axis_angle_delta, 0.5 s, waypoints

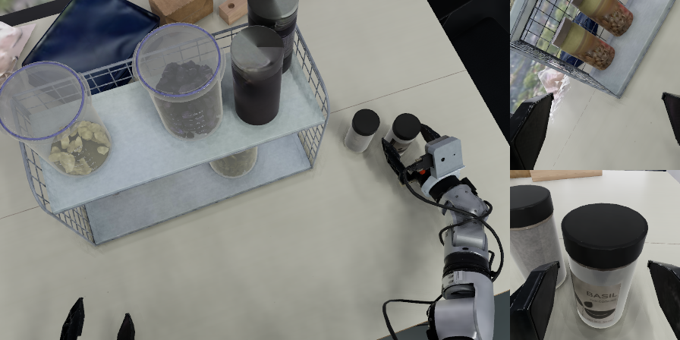R 378 -347 52, 97 10 -23, 10 -99 -1, 65. L 245 189 116, 92 -31 -23, -36 -48 -80, 79. Camera 128 7 846, 32 -11 -94, -32 -95 0

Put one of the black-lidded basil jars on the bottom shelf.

right position: 0.0 0.1 0.0; rotation: 0.03 -0.24 0.97 0.2; gripper: 3.1
left rotation: 0.23 -0.66 -0.72 0.1; gripper: 8.0
